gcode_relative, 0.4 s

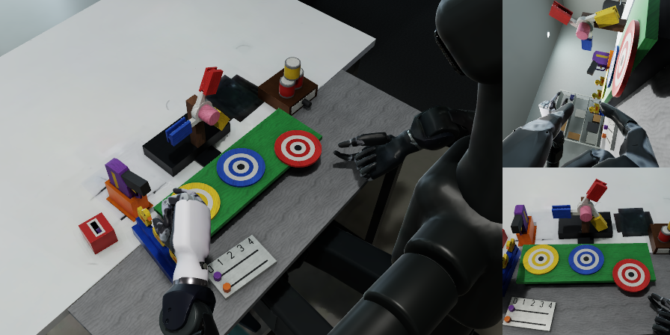R 352 -138 96, 62 77 15, 23 1 -97, 28, tips 12 97 168, 13 143 186, -2 93 119, -22 96 123, -41 100 123. L 430 284 223, 88 -8 -48, 15 -90 41, 53, tips 31 96 166, 32 170 174, 30 105 106, 50 108 102, 68 113 99. Camera -67 579 1036, 43 -45 -78, -72 -70 0

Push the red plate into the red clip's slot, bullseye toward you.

T1 G91 G1 X9.2 Y-2.5 Z-18.3 A0.1 B6.6 C0.2 S35.0
T2 G91 G1 X0.0 Y0.0 Z0.0 A0.0 B0.0 C0.0 S56.4
T2 M100 (thumb) 0.0 -0.9 0.1
